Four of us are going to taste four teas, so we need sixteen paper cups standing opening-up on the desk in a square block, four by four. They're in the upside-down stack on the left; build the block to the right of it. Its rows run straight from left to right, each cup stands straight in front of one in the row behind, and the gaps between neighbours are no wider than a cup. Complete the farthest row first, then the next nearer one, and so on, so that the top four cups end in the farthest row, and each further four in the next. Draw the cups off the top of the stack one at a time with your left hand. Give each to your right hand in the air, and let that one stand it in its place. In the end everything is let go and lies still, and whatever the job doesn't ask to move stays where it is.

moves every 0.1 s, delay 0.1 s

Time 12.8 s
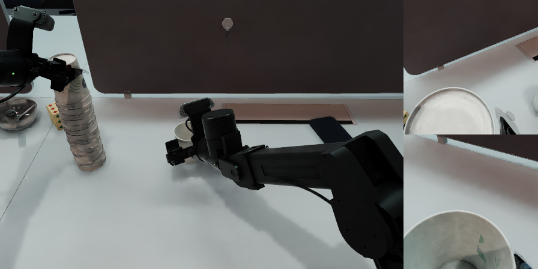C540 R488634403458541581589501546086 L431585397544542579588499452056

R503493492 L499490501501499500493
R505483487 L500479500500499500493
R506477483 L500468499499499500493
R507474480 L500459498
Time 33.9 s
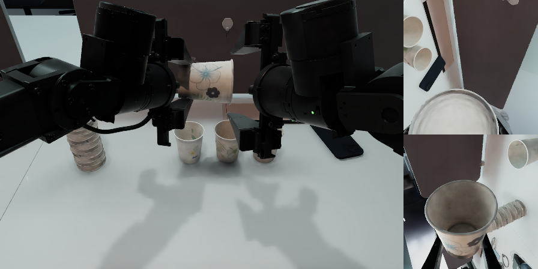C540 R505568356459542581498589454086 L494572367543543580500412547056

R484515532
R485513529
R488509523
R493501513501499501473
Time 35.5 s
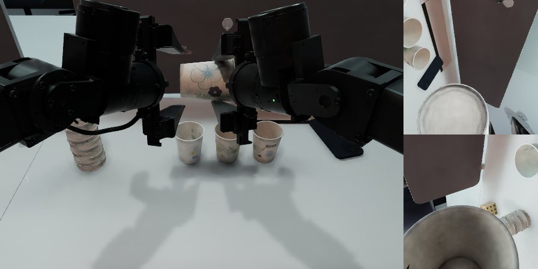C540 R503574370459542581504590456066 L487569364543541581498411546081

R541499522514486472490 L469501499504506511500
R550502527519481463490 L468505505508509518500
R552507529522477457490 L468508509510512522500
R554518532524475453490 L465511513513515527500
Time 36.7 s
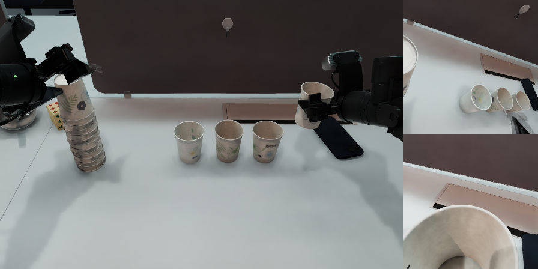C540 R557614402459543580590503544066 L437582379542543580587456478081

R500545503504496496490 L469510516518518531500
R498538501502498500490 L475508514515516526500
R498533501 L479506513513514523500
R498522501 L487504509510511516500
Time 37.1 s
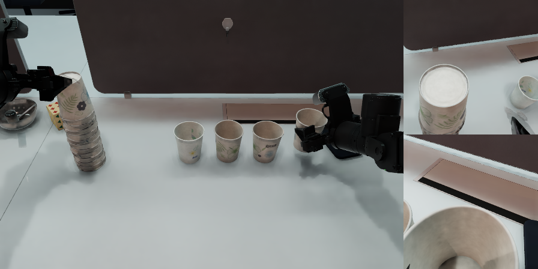C540 R557628403458543580589501546066 L427585384542542580591487460081

R498515500 L492505505506508511500
R498505500 L498502503503505505500
R498502499 L500500501502503502500
R498500499 L502501500
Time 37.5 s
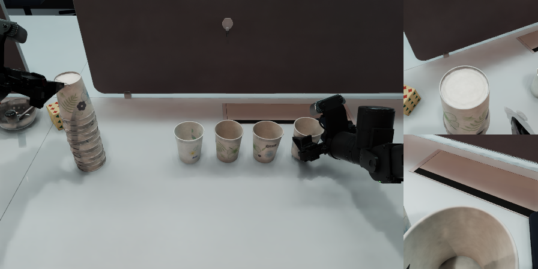C540 R557632403458542581589500546066 L424586385543542580589498454081

R498501499
R498501498 L502501500
R498501498 L502502500
R498501499 L501502500
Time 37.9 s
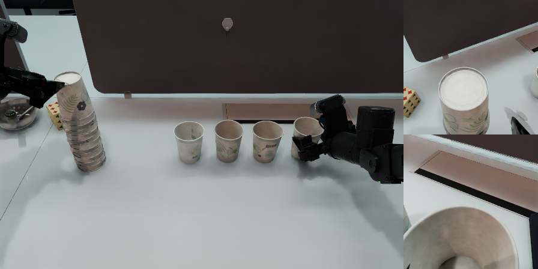C540 R557632403458542580589500546066 L425586385543542580588498453081

hold
hold
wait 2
R500503500 L503504506
R500505500 L507508512
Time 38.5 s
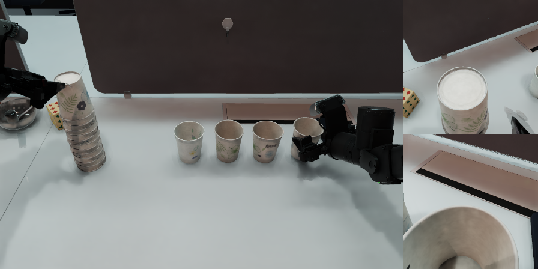C540 R557632403458542580589500546066 L425587386544542580588498453081

R500508500 L511515521
R500508500 L514516526
R500505500500500500521 L511514524501498500492
R500503500500500500521 L509509520501498500492
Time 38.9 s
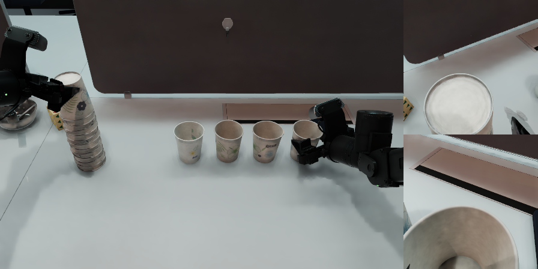C540 R556634403457541580589500547078 L430595394544543579588498452077

R501501498500500500514 L504501512501498500470
R502499497 L500498505501498500474
R503491493 L499492502501499500485
R505481490 L499488501501499500493
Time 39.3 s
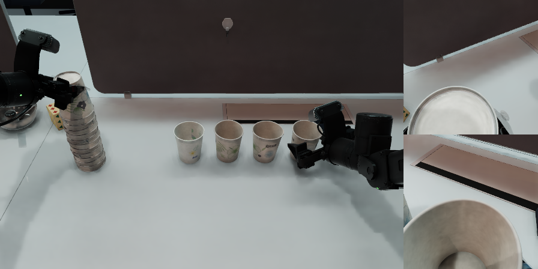C540 R557634401457542580588501547085 L431595397544542579588499452056

R507470487 L500475500500499500493
R506466485 L500466499499499500493
R499461483 L500457498
R493458482 L500457497
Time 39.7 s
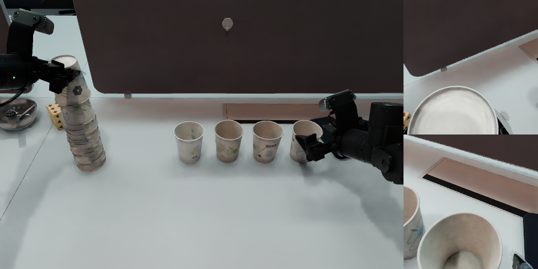C540 R558619396457540581589501546085 L430580397544540580588501452056

R485454480497502502500 L500464497497498499490
R479453479495503505500 L500472497496498498490
R473449478492507512500 L508487493493495492504
R472450476489510518500 L515497490490493486500
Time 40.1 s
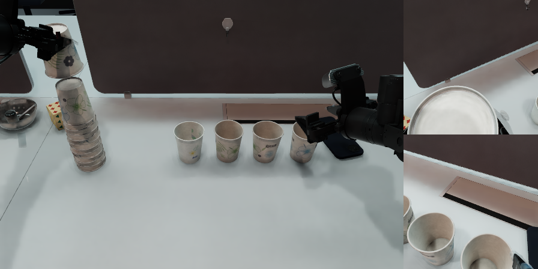C540 R549600388457540581590511543085 L432571396543542580589493455056

R468452472486513524500 L527500485487489479490
R467453471484516528500 L534497481485486474490
R465457470482518533500 L543496477484483469504
R465460469480519535500 L546498476482480465500
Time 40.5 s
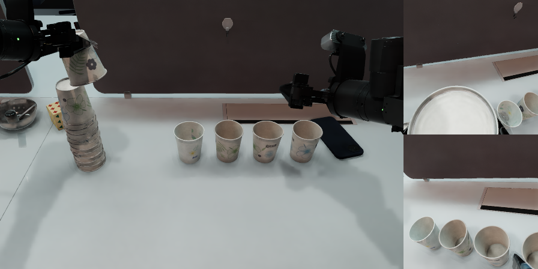C540 R536583378456540581586544525085 L445571390544543579588463470056

R466467469479520537500 L550501474480478462490
R466471470479521538500 L551502474479477460490
R468481472479522538500 L551503473478477460504
R470488473479521537500 L550503474478477460500
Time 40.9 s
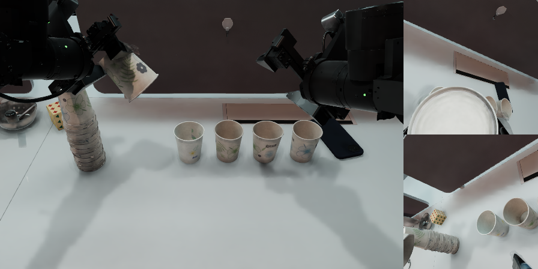C540 R519571365456541580554583487085 L471573378545543578559420510056

R474495476481520534500 L547504476480477462490
R476497478482519532500 L545504477481478464490
R481499482485517528500 L537502481484481469504
R484500485487515524500 L531501484486483473500
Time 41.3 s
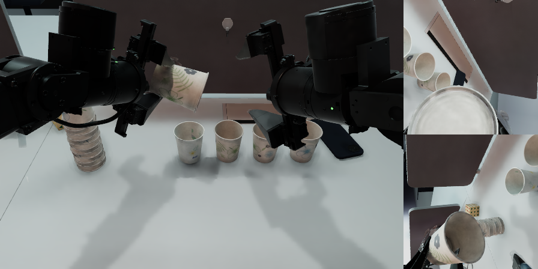C540 R509570357456541580519591463085 L488575370545543578522410537056

R491500490491512517500 L520500489490487480500
R495500494494509511500 L513501493493490486490
R500500498497506505500 L504501498496493493490
R502500500499503501500 L500500501498496497504
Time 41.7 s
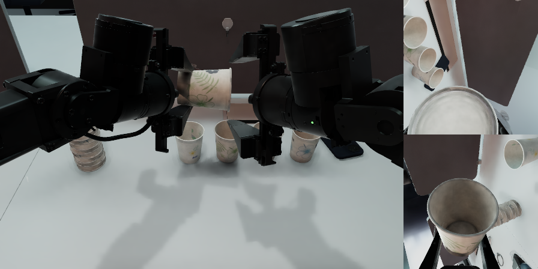C540 R505570354457541580499589454085 L494575367544542579501412547056

R504501501 L498499502
R504500501 L498499501500498500490
R503500501 L498498501
R503501500 L498498501500498500504
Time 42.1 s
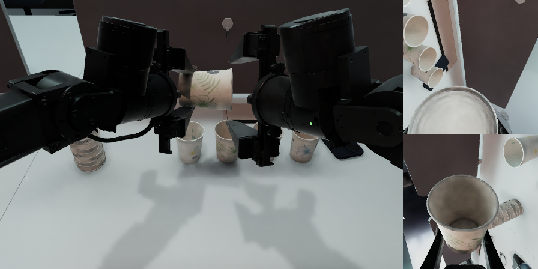C540 R505570354457541580498589454085 L494576367544543579500412548056

R503500501 L499498500
R502500501
L499500500500500500490
hold
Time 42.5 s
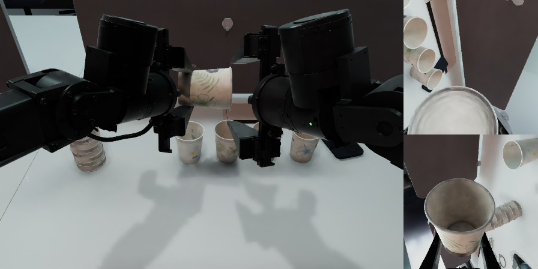C540 R506570354458542581499589454085 L494575367543543580500412547056

L500499500500500500504
L500500500
hold
L500500500500500500490
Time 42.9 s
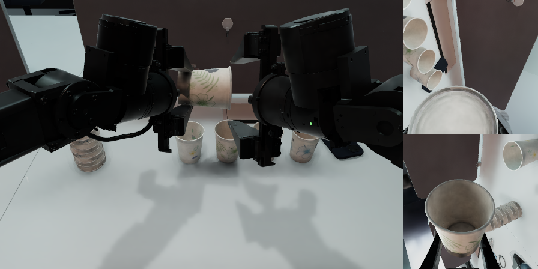C540 R506570354459542581499589454085 L493575367543543580500412547056

hold
R496504507 L500500500500500500504
R493507515
R487512526
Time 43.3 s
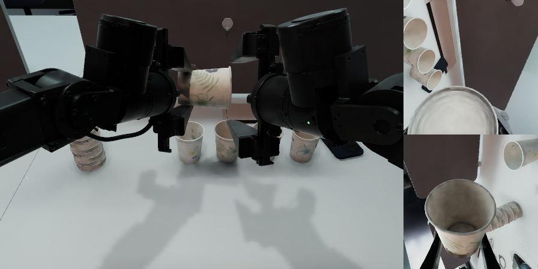C540 R505571356459542581499588453085 L493575367543543580500412547056

R483514532 L500500500500500500490
R484512529
R487509523 L500500500500500500504
R492501512502499502473
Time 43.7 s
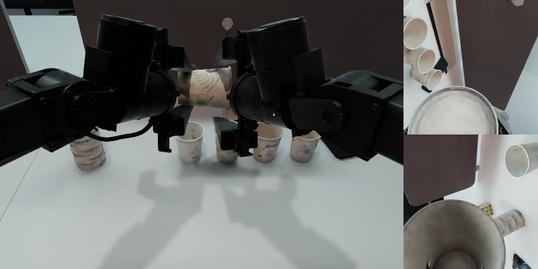C540 R500577367460543581500588453085 L493575367543543580500412547056

R495498504501499502473
R498497501501499501485 L500500500500500500490
R498499500500499501492
R498499500500499501492 L500499500501500499504
